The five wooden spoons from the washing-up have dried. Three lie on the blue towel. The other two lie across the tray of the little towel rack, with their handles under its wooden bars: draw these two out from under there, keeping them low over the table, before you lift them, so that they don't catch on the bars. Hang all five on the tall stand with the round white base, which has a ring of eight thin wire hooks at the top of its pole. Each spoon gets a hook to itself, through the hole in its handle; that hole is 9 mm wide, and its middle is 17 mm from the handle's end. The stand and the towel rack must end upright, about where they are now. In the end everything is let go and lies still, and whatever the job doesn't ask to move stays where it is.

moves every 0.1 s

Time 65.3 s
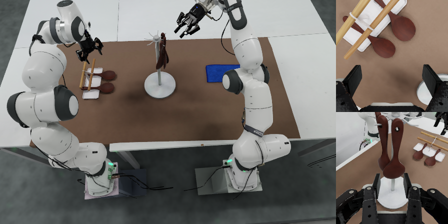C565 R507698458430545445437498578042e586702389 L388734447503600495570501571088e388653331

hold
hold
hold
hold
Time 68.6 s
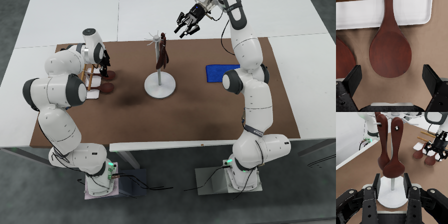C565 R507698458430546445437498578042e586702389 L393779458499600500505500600088e390662350

L500500498
L500500498
L500500498
L500500498
L500500498
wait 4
L500507499
L499515499
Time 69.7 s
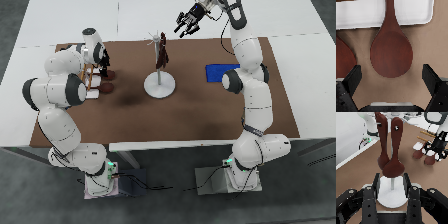C565 R507698458430546445437498578042e586702389 L393780458499600500505501600088e390662351

L499517499
L499518500
L499515501
L499512502
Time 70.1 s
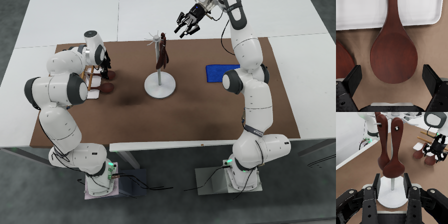C565 R507698458430546445437498578042e586702389 L393784457499600498505502600088e390663353

L499510503
L499509503
L499509502
L499510502
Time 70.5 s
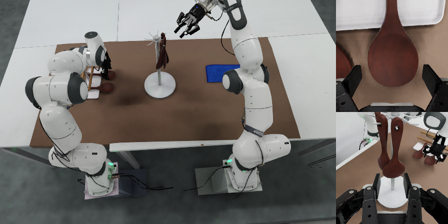C565 R507698458430546445437498578042e586702389 L393786457499600498505502600088e390664354

L499510502
L499510501
L499510501
L499510501
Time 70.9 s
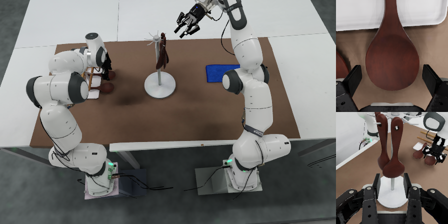C565 R507698458430546445437498578042e586702389 L393788458499600498505502600088e390665355

L499510500
L499509500
L499507500
L498505500
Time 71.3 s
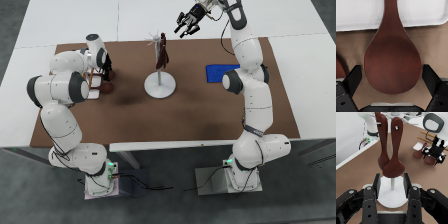C565 R507698458430546445437498578042e586702389 L393790458499600498505502600088e390665355

L498503500
L498502501
L499502501
L499502501
L499502499
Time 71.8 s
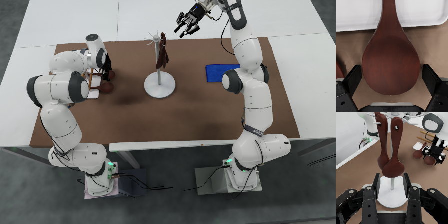C565 R507698458430546445437498578042e586702389 L393791458499600499505501600088e390665356

L499501498
L499500498
L499498499
L500497499
